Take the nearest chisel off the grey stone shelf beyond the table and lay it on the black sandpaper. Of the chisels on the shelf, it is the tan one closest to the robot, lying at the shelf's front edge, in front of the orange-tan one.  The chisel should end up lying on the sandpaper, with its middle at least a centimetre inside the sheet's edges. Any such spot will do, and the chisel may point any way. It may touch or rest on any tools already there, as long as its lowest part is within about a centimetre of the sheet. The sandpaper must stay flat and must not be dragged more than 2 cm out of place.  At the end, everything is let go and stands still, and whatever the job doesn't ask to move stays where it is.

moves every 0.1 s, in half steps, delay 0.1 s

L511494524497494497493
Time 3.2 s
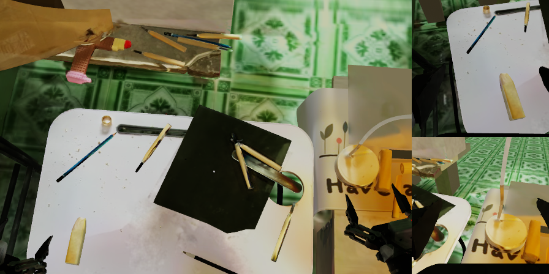C570 R582765323479525594598502522093e579739163 L418767302526558577595499469093e403714155

L522488546494488493493
L538478563494486491489e460558562
L539478567494482491492e429534577
L543480566494484491495
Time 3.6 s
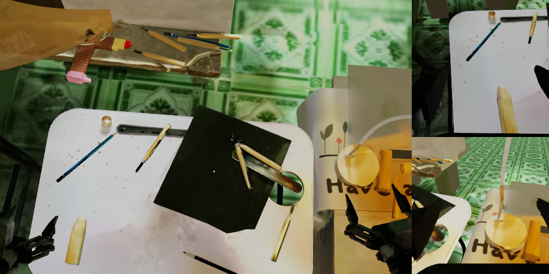C570 R582765323479525594598502522093e579739163 L421765312520561577598493480084e398722163

L530490536495494495500
L526492537495492495493e436498571
L527494551492482491493e434516604
L535488558492482491495
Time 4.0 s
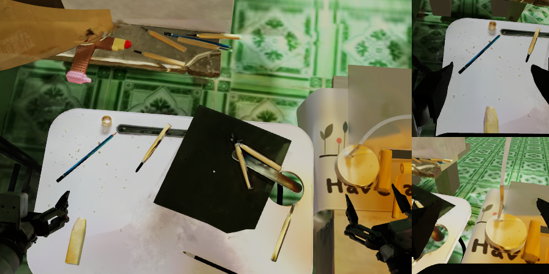C570 R582765323479525594598502522093e579739163 L427763323515564575599486493076e384726183

L535492560492480490492
L537494566492480490493e488554634
L531494559492484491495e483530622
L529496557492482491492
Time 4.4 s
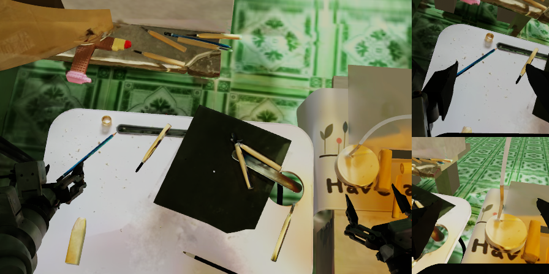C570 R582765323479525594598502522093e579739163 L433761333509568573598479507069e380735204

L532498563489476488493
L532498554492482490495e514522612
L529498557492482490492e507504609
L523504560488476490493
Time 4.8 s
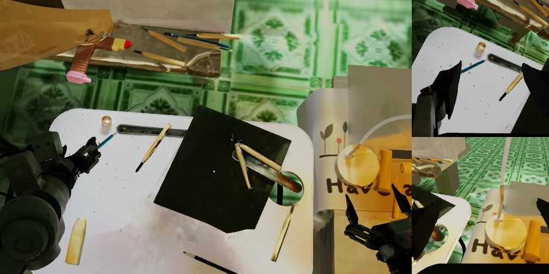C570 R582765323479525594598502522093e579739163 L439761344504572569594473522061e384743227

L527502551492480490495
L529504551492482490492e527500588
L529508559490476490493e520482602
L520504553490482494495
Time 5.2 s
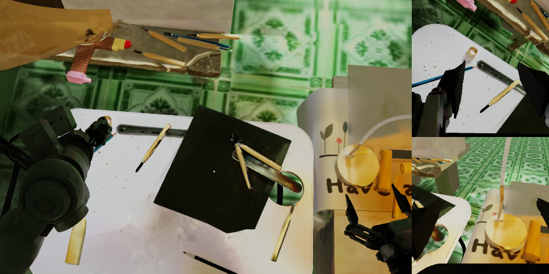C570 R582765323479525594598502522093e579739163 L445761357498577564585468541051e390743248

L525508550490482492492
L523510559490476490493
L515506552490480494495
L515512552490480494492e504440577
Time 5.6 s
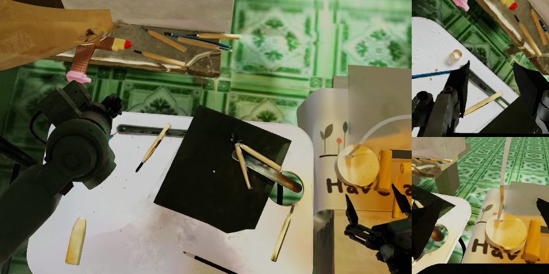C570 R582765323479525594598502522093e579739163 L451763366496581558576465554044e391733267

L521514561490476490493
L520512553490480492495
L519516551490480492500e535468558
L521518559490478490500
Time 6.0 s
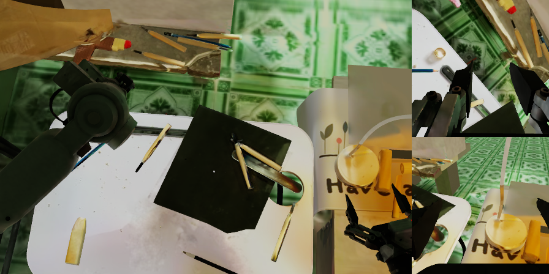C570 R582765323479525594598502522093e579739163 L456765377494586551565464567037e397725280

L522516555490480492500
L520522553490478492500
L522528557490476490500e551472548
L522528555490478490500e547466547
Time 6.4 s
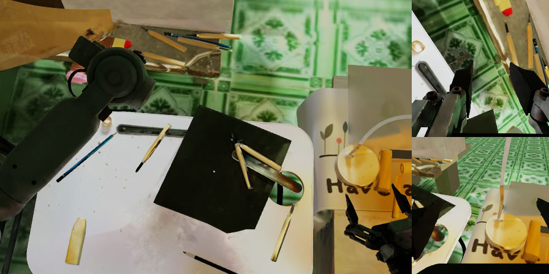C570 R582765323479525594598502522093e579739163 L463769388494590544551465578037e407722290

L512528557490480494500
L516536556490478492500
L517540552490478492500
L505526534492486493500
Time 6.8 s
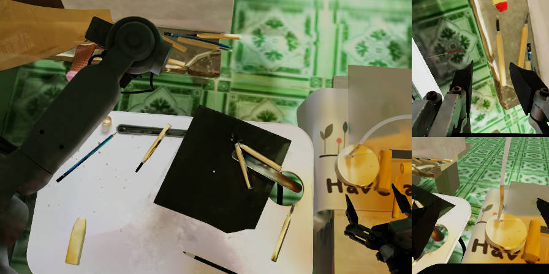C570 R582765323479525594598502522093e579739163 L467775398493592538538468587037e418717298

L501524524495490495500e520474518
L501528522497490497500e518474517
L501526522498490498500
L501524516495492497500
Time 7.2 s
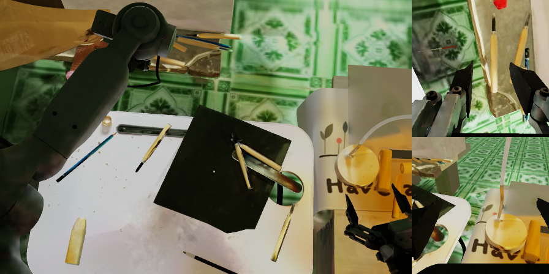C570 R582765323479525594598502522093e579739163 L468780403494594535532469590037e424714301

L501518514496494499500
L501512512498494498500
L502510510e506482509
L500510510500496498500e502480510
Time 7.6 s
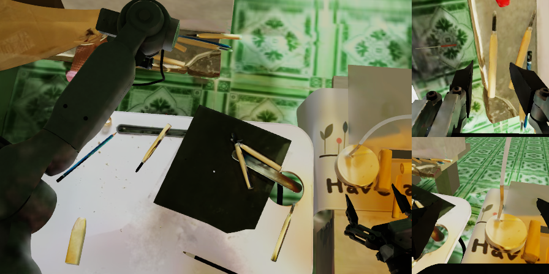C570 R582765323479525594598502522093e579739163 L469783405494594532528470591037e428713302

L494510511500496500500
L498512509498496498500
L501508506
L501500504
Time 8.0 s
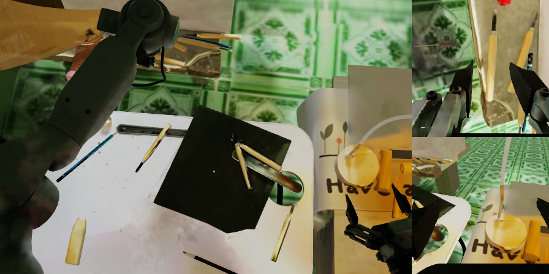C570 R582765323479525594598502522093e579739163 L469785406494595531526471592037e430711304

hold
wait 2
L504518511502502500492
L506534517502504500492
L503540514498504500494
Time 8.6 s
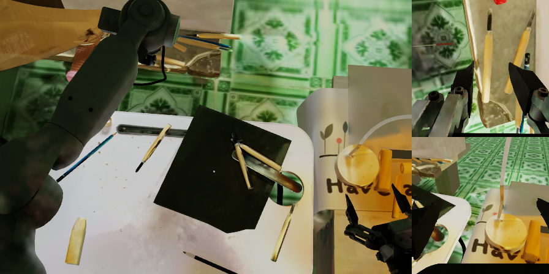C570 R582765323479525594598502522093e579739163 L470787408495594533527470591034e432711304

L496538509498504500500
L495526507
L497520505
L500520502
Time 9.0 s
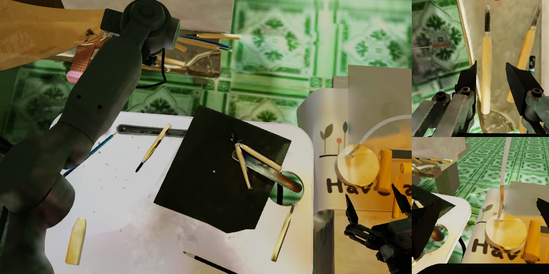C570 R582765323479525594598502522093e579739163 L470793411496594533529470591030e436712304

L500520502
L498518502
L498516500
L498514502500500500489
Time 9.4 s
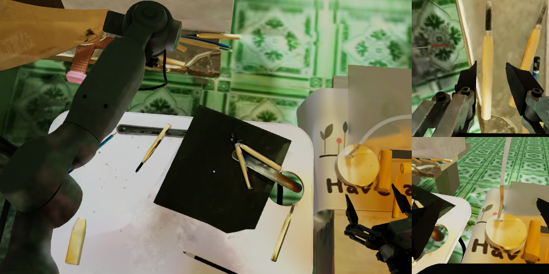C570 R582765323479525594598502522093e579739163 L471796411496595532529470591030e439712305

L498514502500500500489e509492504
L500510500498500500473e507492505
L494502501500500502478
L498502500500500502488
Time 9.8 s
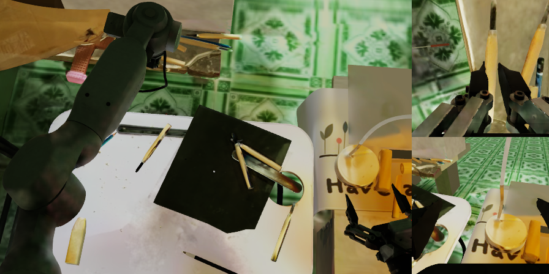C570 R582765323479525594598502522093e579739163 L471797412496595532529470591012e440711305

L498502498500500502489
L500504498500500500489
L498502498500500500489
L498504498
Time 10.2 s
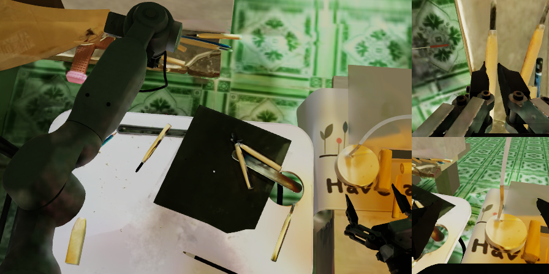C570 R582765323479525594598502522093e579739163 L471797412496595532529470591012e440711305

hold
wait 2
L501480496
L502458491
L515438466500512500490
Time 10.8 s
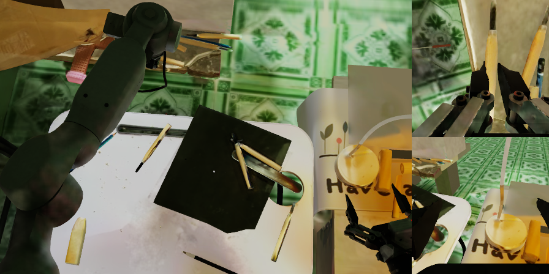C570 R582765323479525594598502522093e579739163 L470795410495595531529471591012e435711304

L532430440502524500490
L542452430502532500490
L548476428502534500490
L536488441500526500490
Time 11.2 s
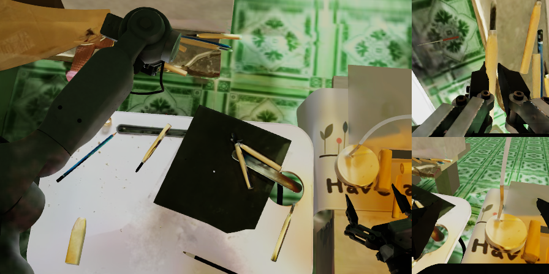C570 R582765323479525594598502522093e579739163 L475786400500595532542471586012e423712302

L531492442500528500490
L532492438502532500490
L524496450500524500490
L526498447500526500490e467494489
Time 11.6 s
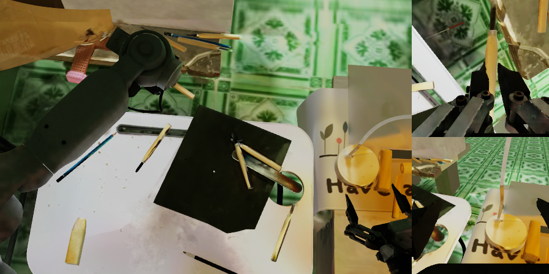C570 R582765323479525594598502522093e579739163 L480785388506595532558471576012e414714298

L528496441500532500490e462494486
L517496455500522500490
L527498453500524498490
L528502441500530500490
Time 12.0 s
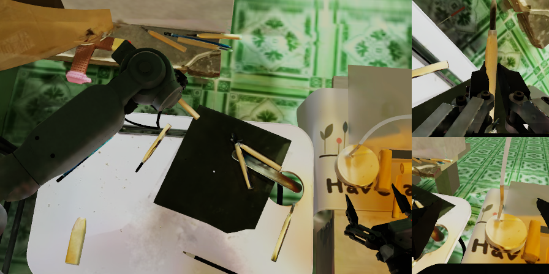C570 R582765323479525594598502522093e579739163 L485785378512595530570471565012e409714295

L521504453500524500490
L524504452502524500490
L525506444502528500490
L522508448500524500490
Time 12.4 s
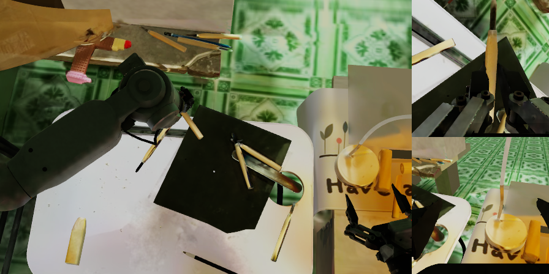C570 R582765323479525594598502522093e579739163 L490786368517595527581470551012e405715293

L522512450500522500490
L525518444500526500490
L526524439500526500490
L519532457500516500490
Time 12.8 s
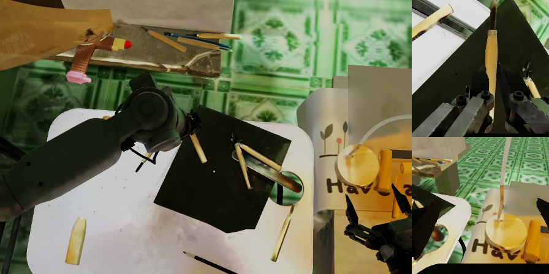C570 R582765323479525594598502522093e579739163 L494789357522595524588470536012e402717290

L511536473500508500490
L508536478500506500490
L508528482
L507522486500504500490
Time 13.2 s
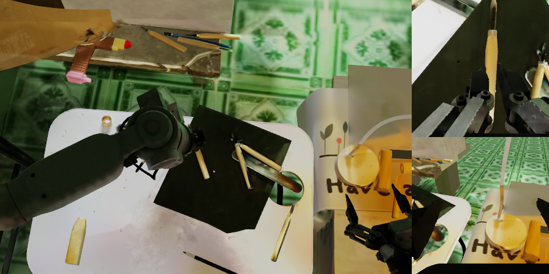C570 R582765323479525594598502522093e579739163 L497796351523595523590470530012e401719289

L506518489
L503512493500504500490
L501510496
L500510500
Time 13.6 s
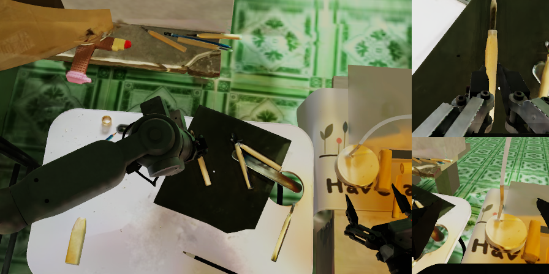C570 R582765323479525594598502522093e579739163 L498799349524594522591470528012e401721288

L498514500
L498516500
L498514500
L500508500
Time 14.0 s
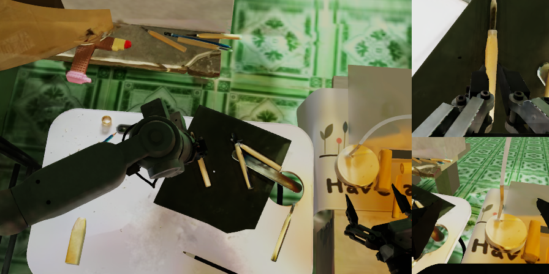C570 R582765323479525594598502522093e579739163 L498802349524595522591470528012e401721287

hold
hold
hold
hold
L498498502500500502521
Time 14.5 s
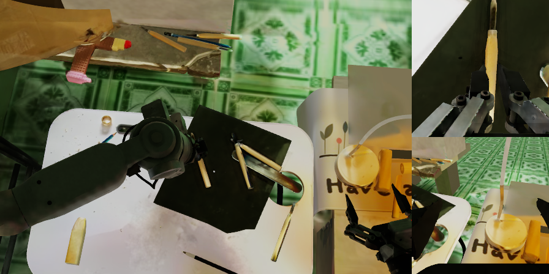C570 R582765323479525594598502522093e579739163 L498803349524595522591470528012e402722287

L500498502500500500521
L498494502500500500518
L496492501500500500507
L487470497
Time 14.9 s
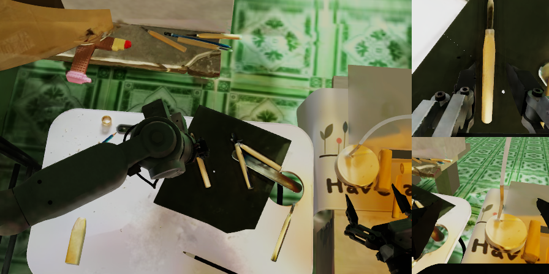C570 R582765323479525594598502522093e579739163 L498802349524595522591470528031e401721288

L484446493
L484418493502500500540
L483406487502500500540
L492438491502500500540
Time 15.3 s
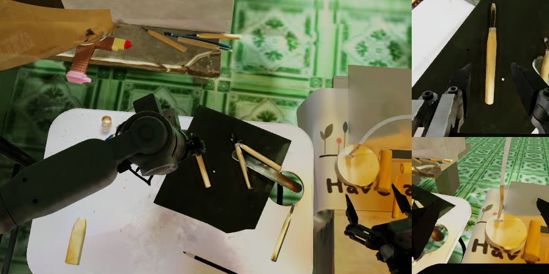C570 R582765323479525594598502522093e579739163 L494792347523595521591471528050e398718287

L502476498502500500533
L501500496500500500521
L502500498500500500511
hold
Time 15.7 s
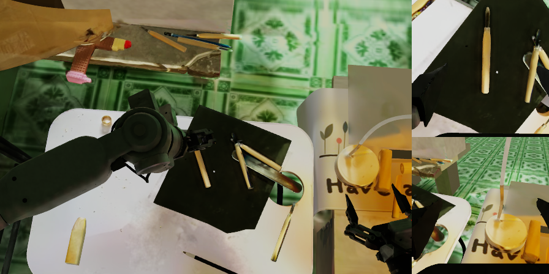C570 R582765323479525594598502522093e579739163 L493786347523595522591471528090e396715287

hold
hold
hold
hold
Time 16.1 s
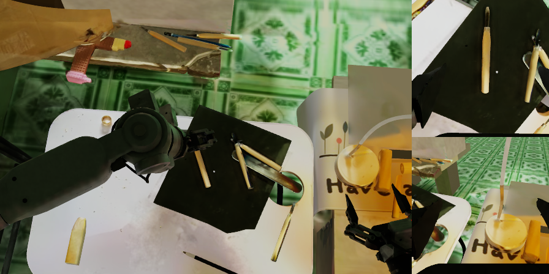C570 R582765323479525594598502522093e579739163 L494786347524595522591471528091e396715287

hold
hold
hold
hold
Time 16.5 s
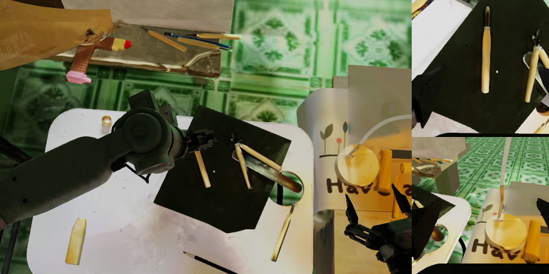C570 R582765323479525594598502522093e579739163 L494786347523595522591471528091e396716287

hold
hold
hold
hold
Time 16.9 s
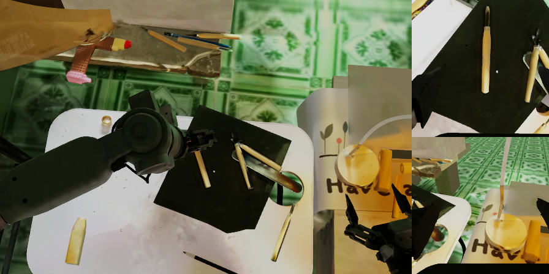C570 R582765323479525594598502522093e579739163 L494786347523595522591471528091e396716287

done
